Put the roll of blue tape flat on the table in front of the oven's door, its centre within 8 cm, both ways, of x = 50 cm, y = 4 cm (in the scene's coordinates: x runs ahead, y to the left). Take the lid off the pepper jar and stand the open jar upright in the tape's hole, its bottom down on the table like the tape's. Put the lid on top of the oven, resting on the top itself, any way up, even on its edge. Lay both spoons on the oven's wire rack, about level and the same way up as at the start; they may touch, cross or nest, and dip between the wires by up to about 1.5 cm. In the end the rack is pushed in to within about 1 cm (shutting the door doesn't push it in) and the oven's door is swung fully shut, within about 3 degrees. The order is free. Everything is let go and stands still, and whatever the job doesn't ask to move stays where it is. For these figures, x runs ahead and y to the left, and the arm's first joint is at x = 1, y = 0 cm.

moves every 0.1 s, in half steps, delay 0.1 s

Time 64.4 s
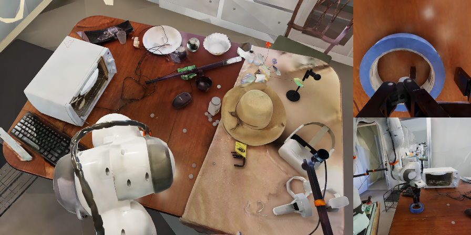C562 R450775344501600500414501550048e473616286

R500500500500500500460
R500500500500500500467
R500500500500500500477
R500500500500500500480
R499502498500500500481
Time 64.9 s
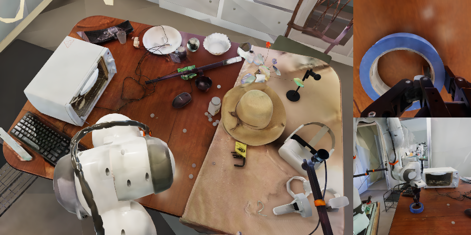C562 R450775344501600500413500550020e473615285

R499478498500500500481
R499454498
R503418510
R505388519
R516396543
R523414562
R525440572
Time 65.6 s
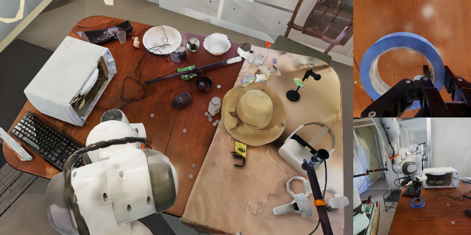C562 R452762348501600500413501550019e474610277

R524474583
R522498591
R522514600
R514524583495500503490
R511546582495500503490
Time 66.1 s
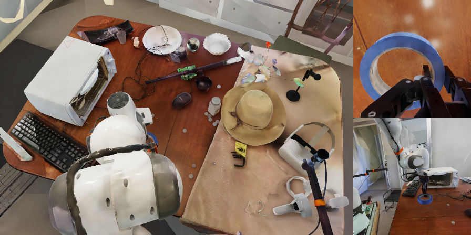C562 R459755361502600502413501550019e476610276

R511560580
R511568580
R507558564
R503560551
R498558540
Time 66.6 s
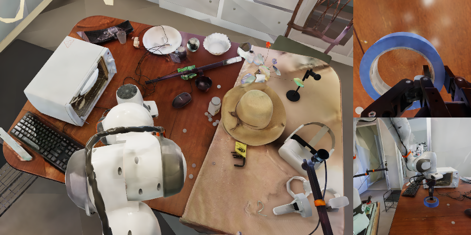C562 R462762370501600500414501550019e478616287

R495556535
R494552533
R492546531
R491540529
R489536528
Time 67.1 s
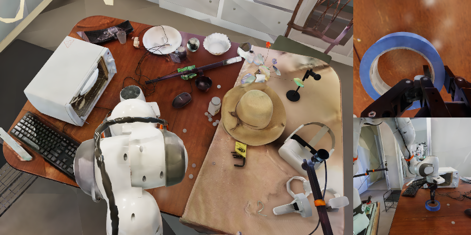C562 R463769372501600498413502550019e479620293

R488536526
R488536526
R488536524
R488530524
R488524524
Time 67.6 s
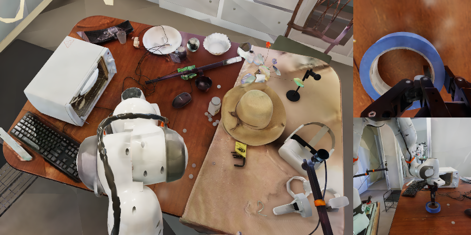C562 R463773372500600498413501549019e479623296

R488520524
R490516523
R491514519
R493512512
R496506507
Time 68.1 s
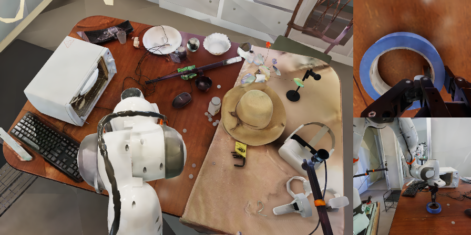C562 R462775375500600499413501549019e478624298

R499502504
hold
hold
hold
hold
R499502498500500500529
